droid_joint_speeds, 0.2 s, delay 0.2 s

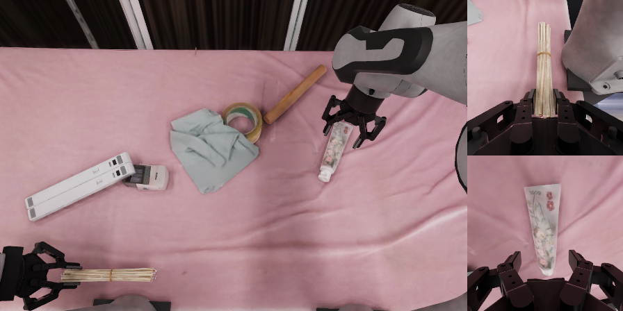R joints -7 22 6 -125 9 123 -29, 456 -233 67, -39 18 -90, -42 -91 -1, 68. L joints 11 -5 60 -168 -14 126 124, 106 375 65, 4 -66 -75, -100 -5 -1, 25. Camera 88 31 871, 36 0 -93, 4 -100 1

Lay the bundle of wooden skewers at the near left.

[0.00, 0.00, 0.00, 0.00, 0.00, -0.01, 0.00, 0.20, 0.01, -0.02, 0.00, -0.01, 0.01, -0.01, -0.02, 1.00]
